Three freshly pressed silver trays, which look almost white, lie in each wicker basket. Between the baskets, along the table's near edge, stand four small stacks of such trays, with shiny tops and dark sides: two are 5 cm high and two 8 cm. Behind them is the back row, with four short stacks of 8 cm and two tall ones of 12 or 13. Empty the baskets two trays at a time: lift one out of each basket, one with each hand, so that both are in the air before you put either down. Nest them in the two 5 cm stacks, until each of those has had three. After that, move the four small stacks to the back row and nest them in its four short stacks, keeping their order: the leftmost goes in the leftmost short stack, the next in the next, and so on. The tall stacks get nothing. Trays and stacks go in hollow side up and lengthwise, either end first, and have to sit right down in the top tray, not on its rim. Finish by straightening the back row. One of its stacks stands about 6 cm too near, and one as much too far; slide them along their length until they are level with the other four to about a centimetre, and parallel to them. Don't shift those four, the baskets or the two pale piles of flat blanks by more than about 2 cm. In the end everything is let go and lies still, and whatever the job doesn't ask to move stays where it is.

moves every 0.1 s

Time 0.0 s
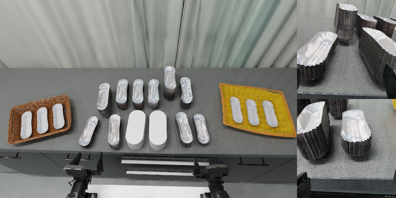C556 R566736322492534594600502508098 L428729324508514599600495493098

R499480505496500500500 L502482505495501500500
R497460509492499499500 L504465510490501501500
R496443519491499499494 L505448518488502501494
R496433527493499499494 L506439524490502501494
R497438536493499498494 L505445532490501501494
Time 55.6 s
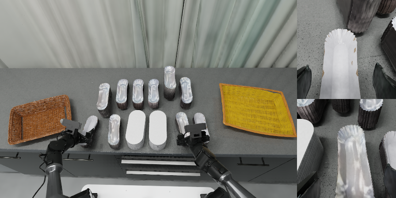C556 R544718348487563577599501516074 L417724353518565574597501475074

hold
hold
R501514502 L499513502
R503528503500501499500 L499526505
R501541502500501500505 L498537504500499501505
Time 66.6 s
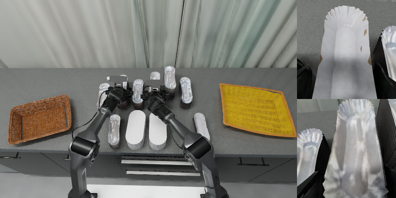C556 R505719407495563577600504503069 L458723413497568573600506499073

R501472499 L499480493
R509458492 L498469486501499500500
R518452485 L499461481
R528464478498501498500 L499465475
R532477474496500498500 L499474471501499498500
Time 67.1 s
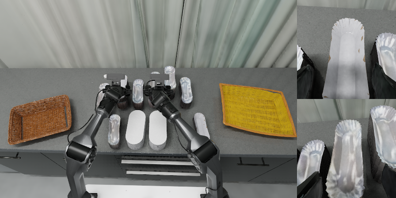C556 R511703403495563577600505502069 L457711407496566575600506500073

R530491476495500497500 L499484472
R530503475494500497500 L499496471
R530508474494499497500 L498503469500499500500
R528510476494499497500 L497506471
R527509477495499498500 L498508472501499499500
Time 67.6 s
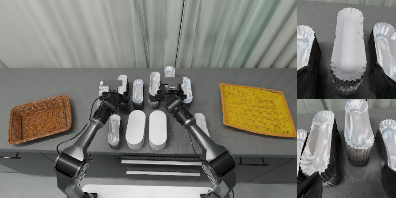C556 R525701391497568573600503501069 L456708394496566575600504502073

R527509477495498498500 L499509473
R525510479496498499500 L499511474
R525513479495498499500 L499512474501499500500
R525517479495498499500 L499513473
R523519481495498498500 L499514475
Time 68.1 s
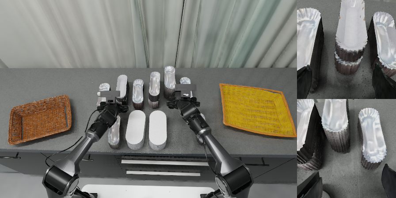C556 R538701380498571571600503501069 L456709381497563577600501503073

R522523481495498498504 L499515474500499501500
R523526481495498498500 L499516473
R521527483494498499500 L498516474499499501500
R520530483494498499500 L497517474499498501500
R520533483494498499500 L497518473
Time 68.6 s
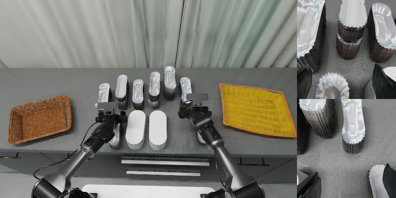C556 R550706370499573568600501501072 L455711369498561579600498503073

R519534485494498499500 L497518475499498502500
R520535485494498500500 L496519474498498503500
R519534486494498500500 L494520474498497504500
R517533487494498500500 L492521475497496504500
R509527494495498500500 L492519485497496505500
